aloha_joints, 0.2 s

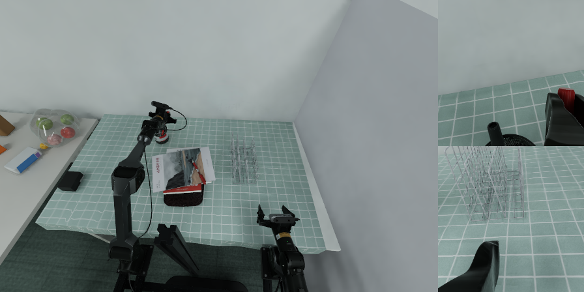R joints 4 1 2 10 20 -2, 176 -277 125, 93 8 -35, 5 -99 -10, 100. L joints -3 129 -122 3 22 11, 662 253 192, 89 -6 -46, -16 -97 -18, 13. Camera -113 -39 904, 62 0 -79, 3 -100 3
[-0.060, 2.257, -2.126, 0.044, 0.389, 0.192, 0.13, 0.062, 0.015, 0.032, 0.173, 0.356, -0.030, 1.00]

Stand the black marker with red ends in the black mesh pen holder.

[-0.035, 2.282, -2.170, 0.055, 0.251, 0.161, 0.00, 0.062, 0.015, 0.032, 0.173, 0.356, -0.030, 1.00]
